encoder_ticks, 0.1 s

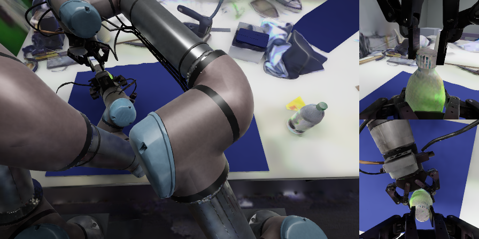R joints 126 -42 42 -89 -89 27, 572 279 191, -1 0 -100, -17 99 0, 30. L joints 50 -61 138 -201 -33 129, 578 282 98, 77 44 -46, 50 -87 1, 68. Camera 69 -2 745, 45 -3 -89, -3 -100 2
3485,1573,2523,1030,1031,2357,30,2616,1358,3619,-242,1668,3515,68

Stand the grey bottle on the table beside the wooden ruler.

3485,1574,2532,1021,1031,2357,18,2616,1358,3619,-242,1668,3515,50
